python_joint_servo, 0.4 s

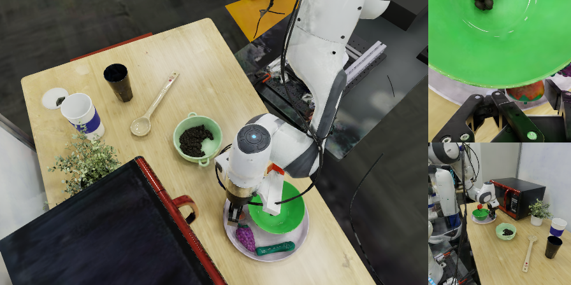R joints 26 28 -7 -121 14 162 62, 597 201 22, 18 11 -98, 81 54 21, 55. Camera 795 338 940, -30 -34 -89, -74 68 -1
arm.servo_j([0.446, 0.489, -0.113, -2.116, 0.247, 2.825, 1.083])
arm.gripper.move(0.055)

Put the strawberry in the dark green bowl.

arm.servo_j([0.444, 0.495, -0.110, -2.109, 0.251, 2.824, 1.076])
